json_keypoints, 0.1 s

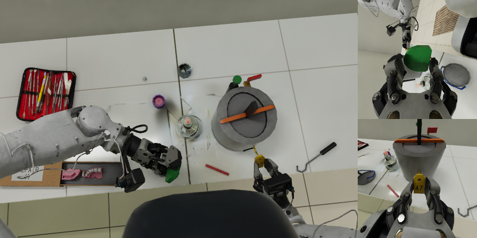R 257 -254 111, 96 19 -21, 20 -98 1, 28. L 267 18 185, -48 -81 -35, -28 51 -81, 62. Camera 188 6 993, 26 -3 -97, -10 -100 0
{"right": {"points": [142.4, -276.9, 137.0, 252.6, -230.4, 111.0, 262.1, -277.6, 111.4]}, "left": {"points": [324.2, 114.7, 226.7, 255.4, 38.8, 152.1, 278.7, -3.3, 218.4]}}

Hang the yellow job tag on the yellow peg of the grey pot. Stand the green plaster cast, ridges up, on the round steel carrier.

{"right": {"points": [149.4, -275.0, 138.8, 260.7, -234.0, 113.1, 268.0, -270.4, 113.3]}, "left": {"points": [324.3, 114.9, 226.6, 256.9, 36.1, 156.3, 277.3, -0.6, 214.3]}}
